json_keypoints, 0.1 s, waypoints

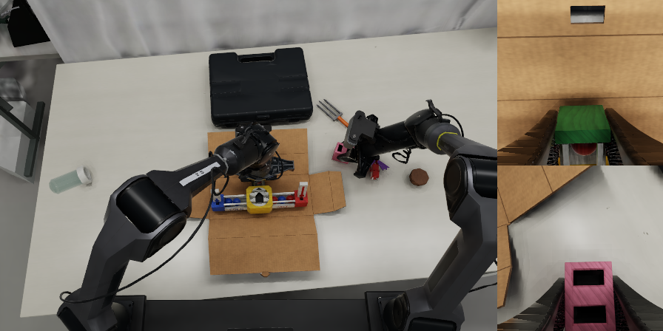R 388 -232 36, 18 52 -84, 95 -33 0, 30. L 327 -12 33, 8 0 -100, 3 -100 1, 32. Camera -2 1 868, 39 1 -92, -1 -100 -2
{"right": {"points": [366.2, -294.6, 136.5, 364.1, -224.1, 36.3, 411.2, -240.3, 36.3]}, "left": {"points": [317.2, -11.2, 152.9, 327.4, -37.5, 33.5, 325.9, 14.3, 33.2]}}

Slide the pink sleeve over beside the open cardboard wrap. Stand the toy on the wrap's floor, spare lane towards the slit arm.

{"right": {"points": [366.9, -294.9, 135.5, 378.3, -228.9, 35.4, 397.2, -235.3, 35.4]}, "left": {"points": [314.8, -11.5, 139.4, 324.2, -20.7, 19.7, 323.6, -0.7, 19.8]}}
